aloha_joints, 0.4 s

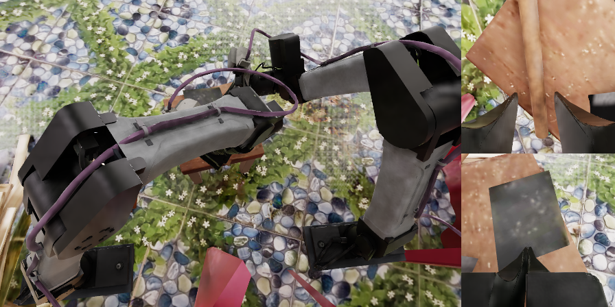R joints 18 127 66 19 -58 -36, 399 -36 273, 10 93 -35, 99 -12 -1, 0. L joints -59 130 98 -74 -29 -117, 242 13 278, 28 45 -84, 82 -57 -3, 39. Camera 59 3 832, 30 -7 -95, -9 -99 4
[-1.031, 2.275, 1.716, -1.294, -0.499, -2.049, 0.45, 0.321, 2.209, 1.145, 0.337, -1.014, -0.632, 0.00]

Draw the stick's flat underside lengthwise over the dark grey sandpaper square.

[-1.042, 2.284, 1.693, -1.247, -0.511, -2.057, 0.46, 0.332, 2.231, 1.137, 0.324, -1.000, -0.632, 0.00]
